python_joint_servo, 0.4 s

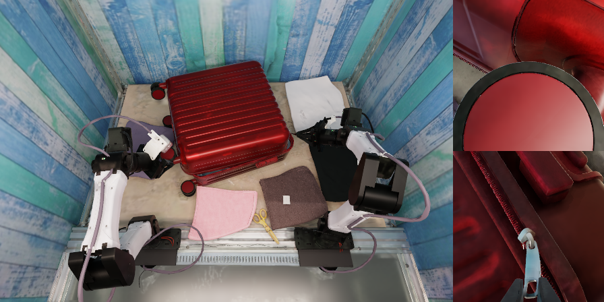R joints -13 91 55 -28 -56 42, 358 -243 144, 43 75 -51, -41 -33 -85, 8. L joints 6 54 52 -60 31 44, 226 244 196, 46 -46 -76, -70 -72 1, 55. Camera -170 18 947, 50 2 -87, 0 -100 -2
right.servo_j([-0.224, 1.590, 0.965, -0.481, -0.978, 0.737])
right.gripper.move(0.008)
left.servo_j([0.109, 0.950, 0.912, -1.043, 0.538, 0.760])
left.gripper.move(0.055)

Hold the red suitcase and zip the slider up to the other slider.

right.servo_j([-0.073, 1.613, 0.976, -0.179, -0.671, 0.883])
right.gripper.move(0.000)
left.servo_j([0.108, 0.961, 0.928, -1.070, 0.545, 0.797])
left.gripper.move(0.027)
